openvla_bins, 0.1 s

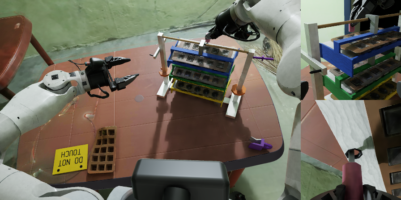R 222 -253 804, -34 14 93, -66 67 -34, 17. L -72 -115 769, 92 -29 26, 39 73 -56, 82. Camera 851, -14 -55 -82

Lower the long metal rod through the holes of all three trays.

128 128 129 128 128 128 0 128 128 128 128 128 128 255
